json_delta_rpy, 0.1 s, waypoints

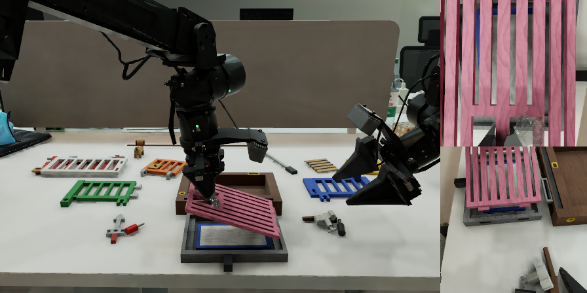R 300 -183 95, 7 82 -57, 100 -9 -1, 90. L 306 32 81, 4 -14 -99, -100 2 -4, 10. Camera -228 17 343, 95 0 -32, 0 -100 0

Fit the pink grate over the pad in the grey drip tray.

{"right": {"position": {"x": 0.4, "y": -0.2, "z": -0.5}, "rotation": {"roll": 0.3, "pitch": 0.3, "yaw": 0.3}}, "left": {"position": {"x": 3.8, "y": 1.0, "z": -6.1}, "rotation": {"roll": 0.7, "pitch": -0.2, "yaw": 0.0}, "grip": 0.00}}
